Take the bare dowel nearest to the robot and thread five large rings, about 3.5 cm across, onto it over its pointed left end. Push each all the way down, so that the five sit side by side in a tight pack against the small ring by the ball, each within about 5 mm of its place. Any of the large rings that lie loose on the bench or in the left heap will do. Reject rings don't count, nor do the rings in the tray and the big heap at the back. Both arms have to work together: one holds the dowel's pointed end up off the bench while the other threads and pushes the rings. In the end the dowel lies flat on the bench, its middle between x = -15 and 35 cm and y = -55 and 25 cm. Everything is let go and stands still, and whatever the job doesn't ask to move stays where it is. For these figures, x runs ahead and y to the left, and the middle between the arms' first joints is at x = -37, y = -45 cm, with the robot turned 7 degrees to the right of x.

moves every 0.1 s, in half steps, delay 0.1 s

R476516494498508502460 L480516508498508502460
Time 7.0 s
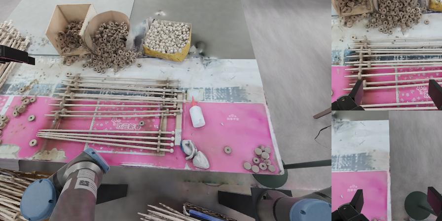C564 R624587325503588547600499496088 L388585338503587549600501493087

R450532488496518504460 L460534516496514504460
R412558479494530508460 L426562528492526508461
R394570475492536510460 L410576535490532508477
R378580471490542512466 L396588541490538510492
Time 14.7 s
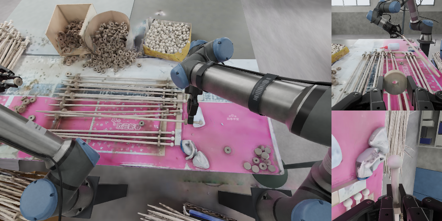C564 R522653314490549413504413450010 L339628353599513495495500400034

R554470540450496506490 L530498500
R554470542450496506490 L512498500
R550472538454496506490 L500498500
R544476536460496506490
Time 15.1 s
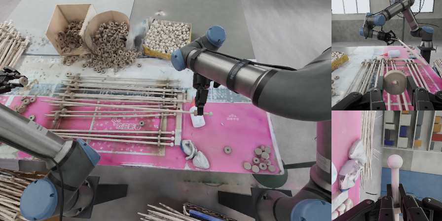C564 R532647321491519402509402481010 L345627352599510495495500400034

R532484526472496504490
R524490518480498502490
R510494508490498500490
R504498504
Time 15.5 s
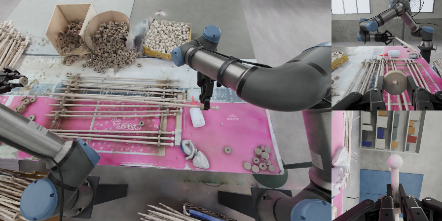C564 R538644325493501400512401498010 L345627352599510495495500400034

hold
hold
hold
L514492476
L528486450
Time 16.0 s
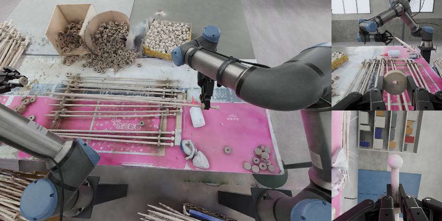C564 R538644326493500400512401499010 L345627352599510496495500400034

L550482424500500502490
L559482418
L560488444
L548496474
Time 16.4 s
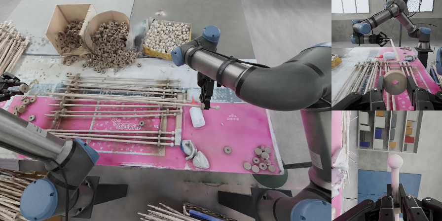C564 R538644326493500400512401499010 L354623339599511496496500400034

L526502496
L510502498
hold
hold
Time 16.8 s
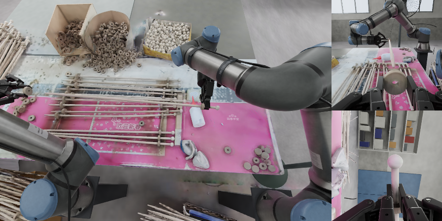C564 R538644326493500400512401499010 L359623337599511496496500400034

L528504498
L556508496498500502490
L576508496
L570508496
L564506498
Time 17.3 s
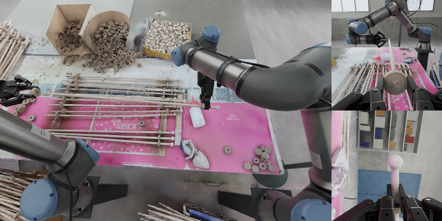C564 R538644326493500400512401499010 L368624337599512496496500400034

L560506498
L558506498
L558508498
L552506498
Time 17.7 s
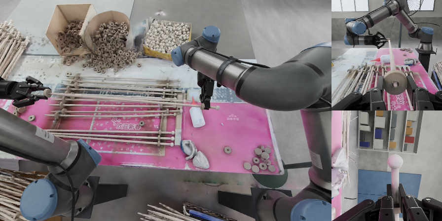C564 R538644326493500400512401499010 L379626336599512496496500400034

L546506498
L526502500
L512502500
hold
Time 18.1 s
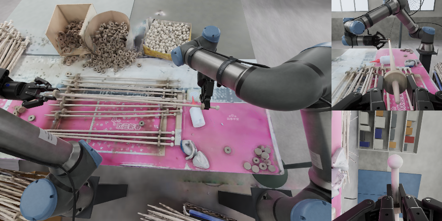C564 R538644326493500400512401499010 L386626336599512496496500400034

hold
hold
L500500500500500500514
L502500500500500500514
L472496502500500500514
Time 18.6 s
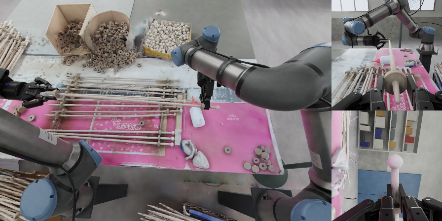C564 R538644326493500400512401499010 L386626336599512496496500400036

L442494504500500500509
L394500505500500508500
L374510503500500516500
L372538501500498536500
